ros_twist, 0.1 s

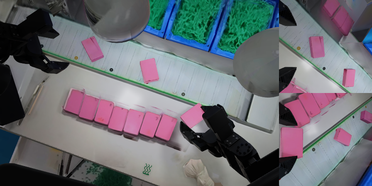R 360 -179 42, 36 52 -77, 83 -57 0, 67. L 410 231 77, 34 -41 -85, -77 -64 0, 89. Camera 173 -80 998, 20 7 -98, 33 -94 0

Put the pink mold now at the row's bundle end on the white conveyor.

right_twist: {linear: {x: 0.149, y: -0.025, z: 0.001}, angular: {x: 0.01, y: 0.00, z: -0.55}}
right_gripper: {position: 0.026}
left_twist: {linear: {x: 0.000, y: 0.000, z: 0.000}, angular: {x: 0.00, y: 0.00, z: 0.00}}
left_gripper: {position: 0.090}
